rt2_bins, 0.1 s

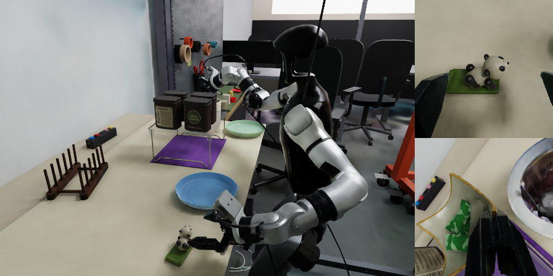R 440 -303 208, 79 -21 -58, -55 -66 -51, 3. L 184 367 60, 93 -9 -35, -9 -100 1, 85. Camera -10 859 506, 31 -87 -38, -94 -34 0

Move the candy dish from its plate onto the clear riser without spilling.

0 129 132 126 128 128 127 255 128 128 128 128 128 128 0
